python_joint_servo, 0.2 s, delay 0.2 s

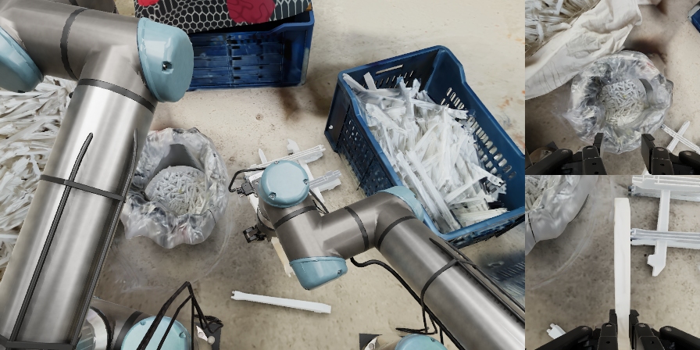R joints 117 -106 132 -121 -90 179, 256 44 144, 8 4 -100, 48 -88 0, 15. L joints 78 -107 91 -74 -90 112, 373 300 413, 0 0 -100, 83 -56 0, 44. Camera -31 46 963, 47 3 -88, 6 -100 0
right.servo_j([2.051, -1.856, 2.304, -2.110, -1.567, 3.126])
right.gripper.move(0.015)
left.servo_j([1.367, -1.866, 1.583, -1.290, -1.570, 1.963])
left.gripper.move(0.044)

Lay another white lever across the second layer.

right.servo_j([1.895, -1.524, 2.140, -2.271, -1.563, 3.069])
right.gripper.move(0.000)
